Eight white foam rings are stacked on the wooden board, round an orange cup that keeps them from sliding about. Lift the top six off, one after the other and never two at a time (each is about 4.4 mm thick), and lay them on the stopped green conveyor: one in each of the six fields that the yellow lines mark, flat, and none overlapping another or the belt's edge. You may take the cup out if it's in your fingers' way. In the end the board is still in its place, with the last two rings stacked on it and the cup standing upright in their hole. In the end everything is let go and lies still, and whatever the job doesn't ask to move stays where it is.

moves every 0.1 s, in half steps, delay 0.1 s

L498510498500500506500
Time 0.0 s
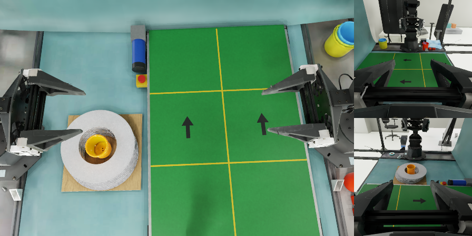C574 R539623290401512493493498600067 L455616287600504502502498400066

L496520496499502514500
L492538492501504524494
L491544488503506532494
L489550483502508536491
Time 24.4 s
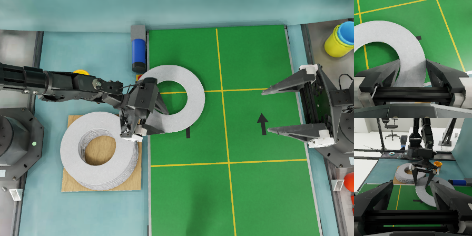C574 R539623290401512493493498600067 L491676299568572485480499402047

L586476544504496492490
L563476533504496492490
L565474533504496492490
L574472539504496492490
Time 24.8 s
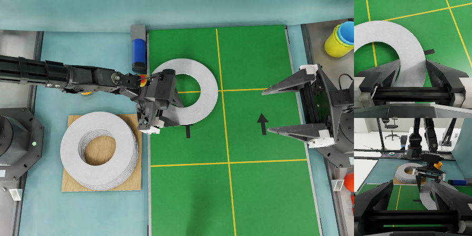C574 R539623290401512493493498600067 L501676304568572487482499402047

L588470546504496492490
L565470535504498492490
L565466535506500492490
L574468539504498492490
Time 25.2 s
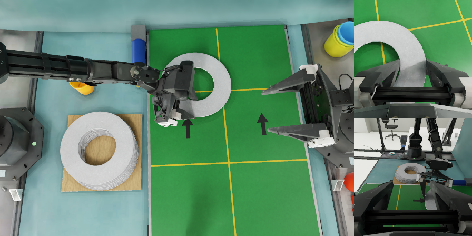C574 R539623290401512493493498600067 L510677309568572487484498401047

L588464546504496492490
L565464535506498492490
L567462535506498490490
L576460539506498490490
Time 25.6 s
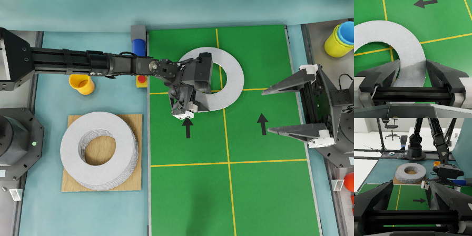C574 R539623290401512493493498600067 L520677314567573488485498401047

L588460546506498490490
L566456537506498490490
L566454539506498490490
L578452542507498488490
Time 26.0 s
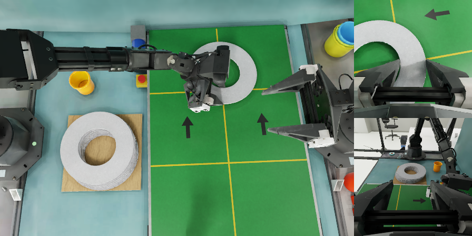C574 R539623290401512493493498600067 L530678320567573489486498401047

L588452548507498488490
L565452535507498488490
L561446533507498488490
L563444533505498488490
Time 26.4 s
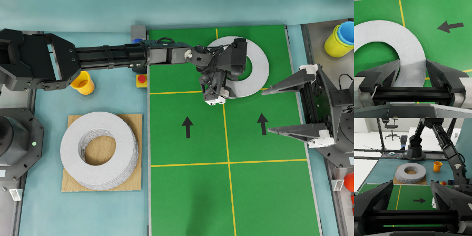C574 R539623290401512493493498600067 L540679325567574489487498401047

L563444533507500488490
L555444530507500488490
L549440528507498486490
L539438520505498486490
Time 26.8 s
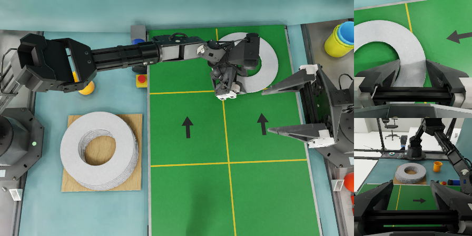C574 R539623290401512493493498600067 L546680329566574489486498401047

L535438518505498486490
L535436516507498486490
L533438517507498488490
L533438517505498486490
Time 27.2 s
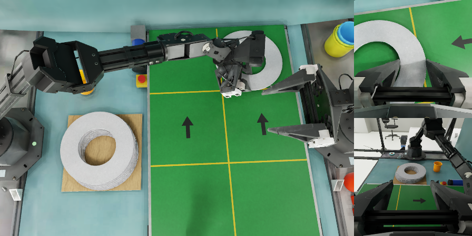C574 R539623290401512493493498600067 L549680330566574489487498401047

L533436517505498486490
L531436515505498486490
L527432515507498486490
L522434511507498486490
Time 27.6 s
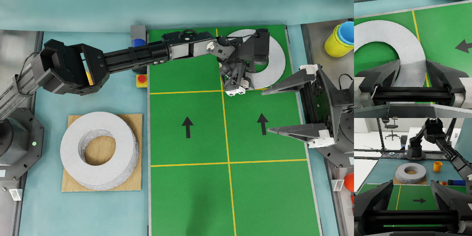C574 R539623290401512493493498600067 L551680331566574489487498401047

L520436509505498486490
L520434507505498486490
L520434507505498486490
L520434507505498486490
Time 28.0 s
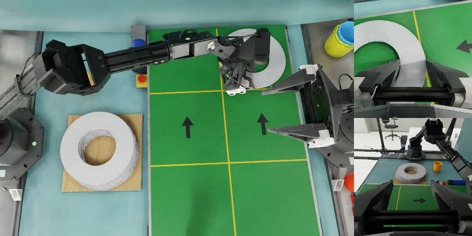C574 R539623290401512493493498600067 L552680332567574490487498401047

L516442507505498488490
L512448505504500490490
L508456502502500492490
L506466500502500494490
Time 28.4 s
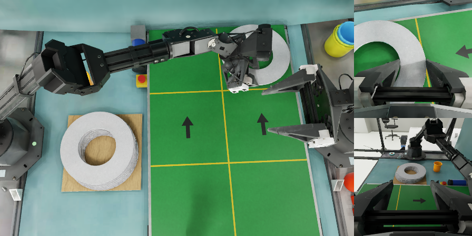C574 R539623290401512493493498600067 L553675332569571491488500401047

L504480500
L502494498
hold
hold
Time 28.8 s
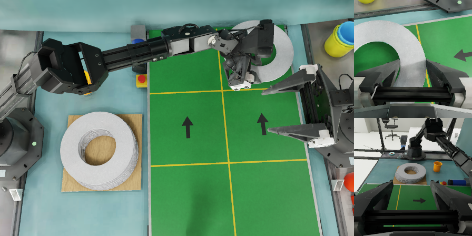C574 R539623290401512493493498600067 L554673333571570492488501401047

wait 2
L500512500
L500522500
L498534500
L494546500
L492554498
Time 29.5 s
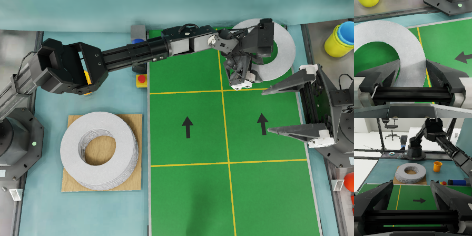C574 R539623290401512493493498600067 L555672333572569493488502401047

L492550496498502506490
L492552496498500506490
L490558498498500508490
L490564496496500508490
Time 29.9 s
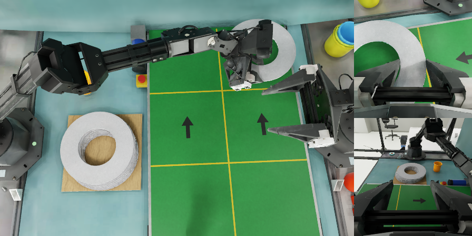C574 R539623290401512493493498600067 L555673333573568493488503401047

L490564494496502510490
L490566496496502510490
L488566495498502510490
L490560498498500508490
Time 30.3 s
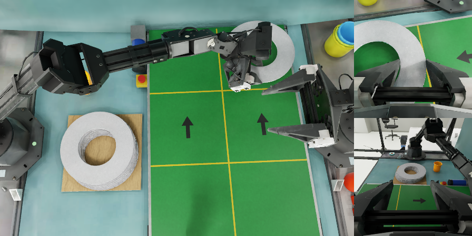C574 R539623290401512493493498600067 L555675333573568492488502401047

L490554498498500508490
L488556495496500508490
L488556495496500510490
L490554496496500508490
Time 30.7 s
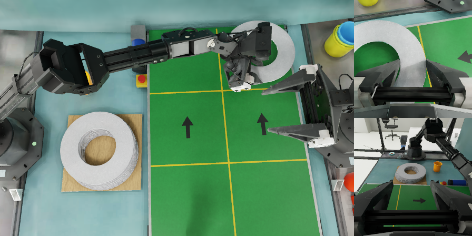C574 R539623290401512493493498600067 L555675333573568493488503401047

L488554495496500510490
L490544496498500508490
L494528498
L496514500
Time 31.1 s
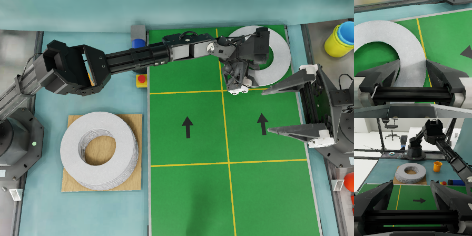C574 R539623290401512493493498600067 L554681333571570492488501401047

L498506500
hold
hold
hold
L500500500500500500514
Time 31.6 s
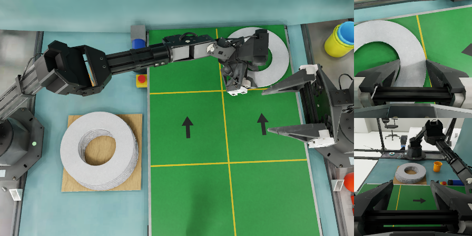C574 R539623290401512493493498600067 L554682333571570492488501401047

L500500500500500500511
L500500500500500500508
hold
hold
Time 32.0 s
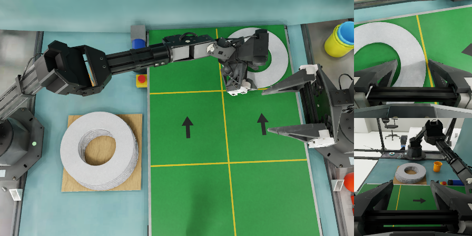C574 R539623290401512493493498600067 L554682333571570492488501401057

hold
L500486500
L500474500
L500464500
L504450500
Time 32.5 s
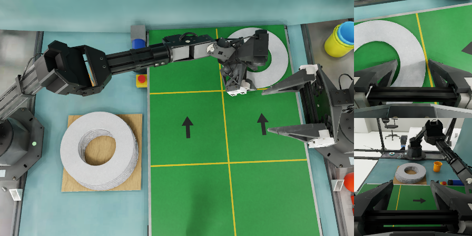C574 R539623290401512493493498600067 L553682332569572491488500401057

L488442491500502494500
L471438483502502492500
L451442472502502492500
L439450465502502492500
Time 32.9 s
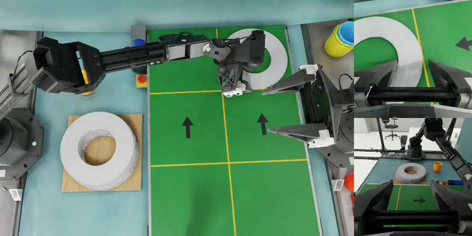C574 R539623290401512493493498600067 L547680330568572491487500401057

L432460461500502494500
L457464472500502494500
L457468468500502494500
L446472462500504496500
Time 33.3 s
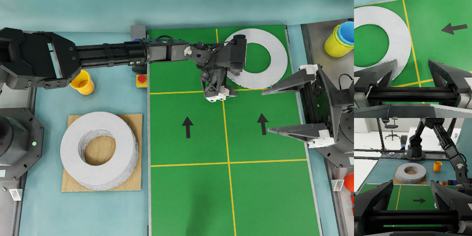C574 R539623290401512493493498600067 L537678326569572490486500401057

L434474453500506496500
L456472462500504496500
L456476462498504496500
L444480457498504496500
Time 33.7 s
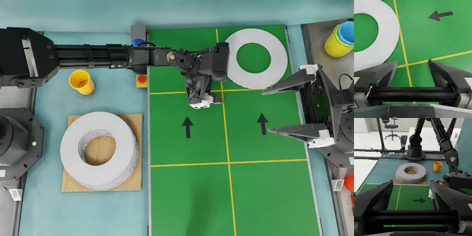C574 R539623290401512493493498600067 L527678320569572489483501401057

L432482455498504496500
L454482464
L452484464498504498500
L442488457500506498500
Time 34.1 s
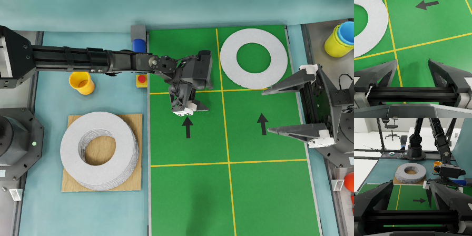C574 R539623290401512493493498600067 L517677315569571487482501402057

L432488453500508498500
L452488464
L452490464
L440494459498506498500
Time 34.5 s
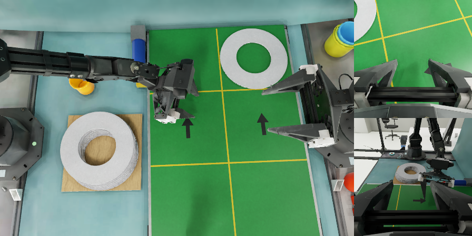C574 R539623290401512493493498600067 L507676309569571486479501402057

L430494451498508498500
L450496462496506498500
L450498462496506500500
L440500457496508500500
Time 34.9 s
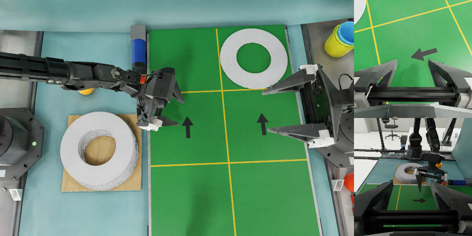C574 R539623290401512493493498600067 L497676304569571484476502403057

L428498451498510500500
L448500460496508500500
L448500460496508500500
L438502455496510500500
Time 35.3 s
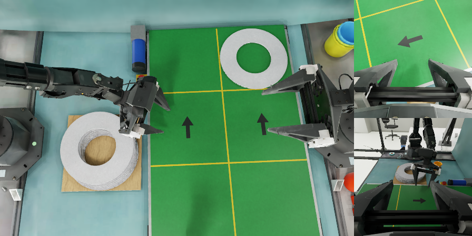C574 R539623290401512493493498600067 L487676299568571482472502404057

L426504451498512500500
L446504460496508502500
L446504460496510502500
L436506455496512502500
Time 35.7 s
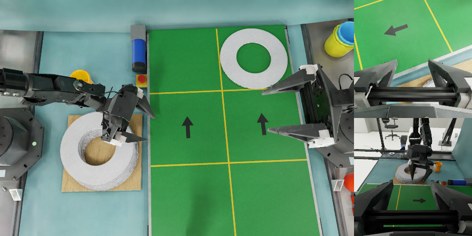C574 R539623290401512493493498600067 L477675293568571479468503405057

L424508449496514502500
L446506460496510502500
L444508459496512502500
L434510455496516502500
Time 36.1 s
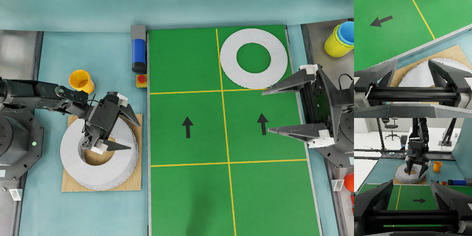C574 R539623290401512493493498600067 L467675287567570475463503407057

L424510449496518502500
L444510461496514502500
L442510459498516504500
L432512455498518504500
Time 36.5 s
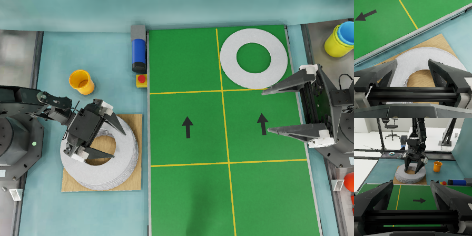C574 R539623290401512493493498600067 L457675282565570471456503410057

L420512448496522504500
L442512461496516504500
L446516464496512504500
L445518466496508506500
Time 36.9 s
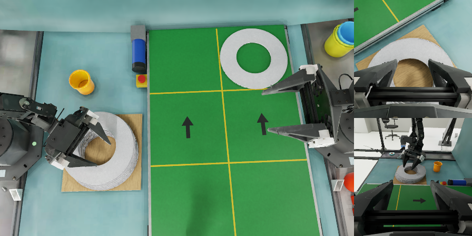C574 R539623290401512493493498600067 L447676276563570466449504414057

L444518463496508506500
L451518468496508506500
L459518472496506506500
L469516481496504506500
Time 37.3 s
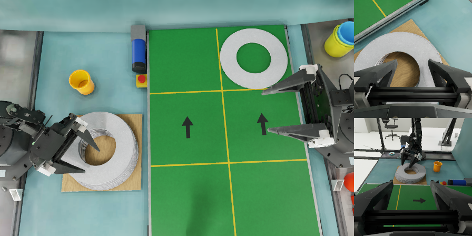C574 R539623290401512493493498600067 L440677272562570464446504416057

L473516483496504506500
L475516483496502506500
L475516483496502506500
L475516483496504506500
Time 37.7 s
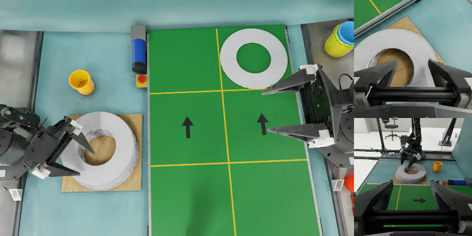C574 R539623290401512493493498600067 L438677271562569463445504416057

L475516483496504508500
L475516483496502508500
L481514485496504506500
L484512489496502506500
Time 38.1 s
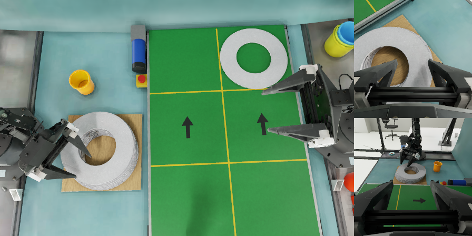C574 R539623290401512493493498600067 L435678269562569463444504417057

L488512491496502508500
L488512491496502508500
L488512491496502508500
L490512494496500508500
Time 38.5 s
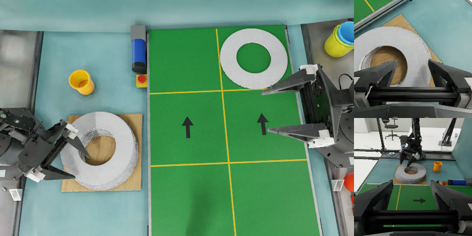C574 R539623290401512493493498600067 L435678269561570462444504417057

L490510494496500506500
L494506496
L496504496
L498502498
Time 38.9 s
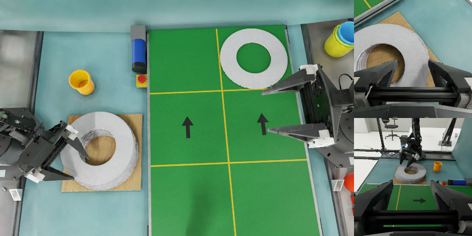C574 R539623290401512493493498600067 L434679268559570461444501417057

hold
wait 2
L498504496
L496508492
L496506492
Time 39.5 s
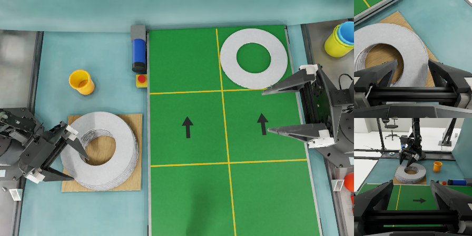C574 R539623290401512493493498600067 L434680267559570461444501417057

L496508496
L498510500
L498510500
L500506500
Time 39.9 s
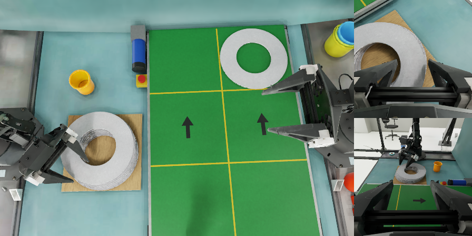C574 R539623290401512493493498600067 L433682267559570461444501417057

hold
hold
hold
hold
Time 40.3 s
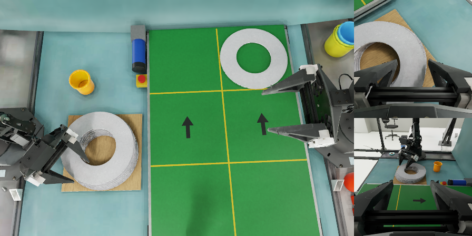C574 R539623290401512493493498600067 L433682267559570461444501417057

hold
hold
hold
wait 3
L500500502500500500481
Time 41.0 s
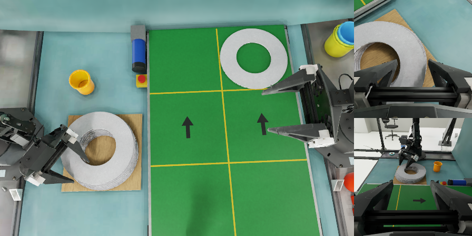C574 R539623290401512493493498600067 L433682267559570461444501417057

L500500500500500500481
L500500500500500500489
L500500500500500500491
L500500500500500500492
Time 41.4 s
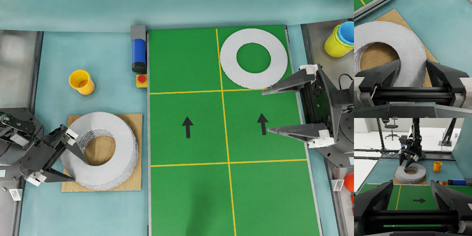C574 R539623290401512493493498600067 L433682267559571461444501417048

L500500502500500500492
hold
hold
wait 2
L500500500500500500514
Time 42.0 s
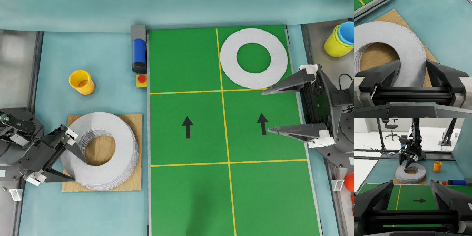C574 R539623290401512493493498600067 L433682267559571461443501418048

L500500500500500500509
L500500500500500500505
hold
hold
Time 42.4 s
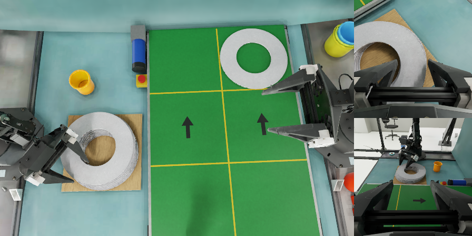C574 R539623290401512493493498600067 L433682267559571461443501418057

hold
L500502500
hold
hold
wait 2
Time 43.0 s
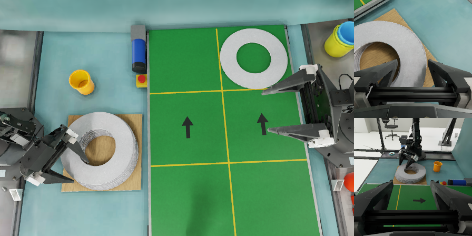C574 R539623290401512493493498600067 L433682267559570461444501417056

hold
hold
hold
hold
L500502500500500500482
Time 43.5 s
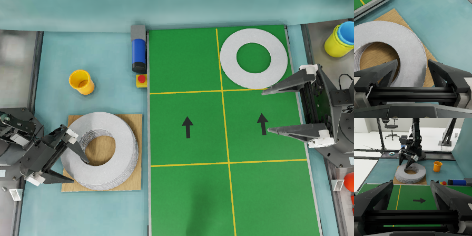C574 R539623290401512493493498600067 L433682267559571461444501417056

L500502500500500500482
L500500500500500500490
L498500500500500500491
L500500500500500500491
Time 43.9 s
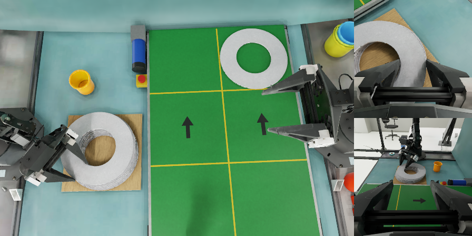C574 R539623290401512493493498600067 L433682267559571461443501418048

L500500500500500500491
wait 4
L510482502500496500490
L522464503
L552466506502494498490
L580476510504494494490
L590484508502490496490
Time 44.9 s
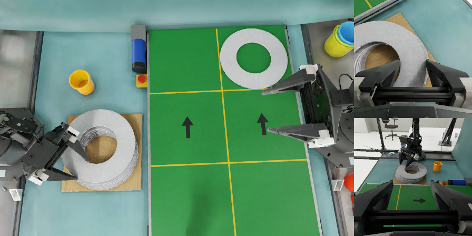C574 R539623290401512493493498600067 L439679268560571463448500415048

L596486510502490496490
L598486508502490496490
L598488508500492496490
L570488505
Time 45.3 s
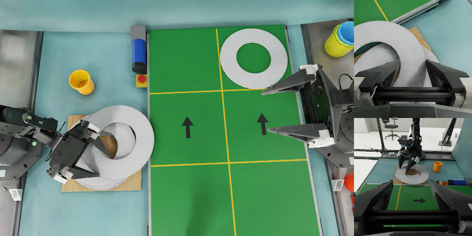C574 R539623290401512493493498600067 L453678270562572468454500411048

L570488505500496496490
L580488508
L596484508502494496490
L570486505
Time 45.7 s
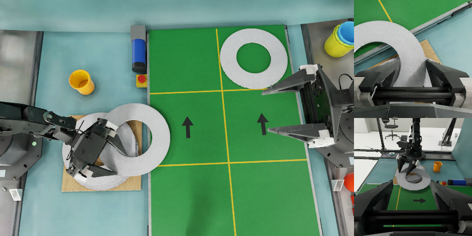C574 R539623290401512493493498600067 L464678272563572469457499410048

L570486503
L580484504500500494490
L594482506500498494490
L570482505502498494490
